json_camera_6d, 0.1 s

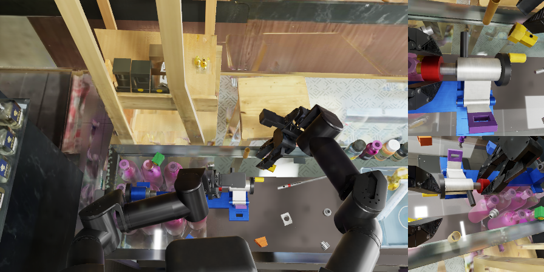R 198 89 1307, -49 57 66, 9 -72 69, 41. L 49 179 1337, 23 20 95, -1 98 -21, 43. Camera 1342, 2 -39 -92
{"right": {"position": [0.198, 0.089, 1.307], "rotation": [-0.869, -0.393, -0.301, 0.086, -0.719, 0.690], "gripper": 0.041}, "left": {"position": [0.049, 0.179, 1.337], "rotation": [0.972, -0.043, -0.231, -0.006, 0.978, -0.207], "gripper": 0.043}}

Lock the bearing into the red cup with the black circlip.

{"right": {"position": [0.198, 0.089, 1.307], "rotation": [-0.869, -0.393, -0.300, 0.087, -0.719, 0.689], "gripper": 0.042}, "left": {"position": [0.053, 0.178, 1.336], "rotation": [0.970, -0.039, -0.241, -0.012, 0.978, -0.207], "gripper": 0.000}}
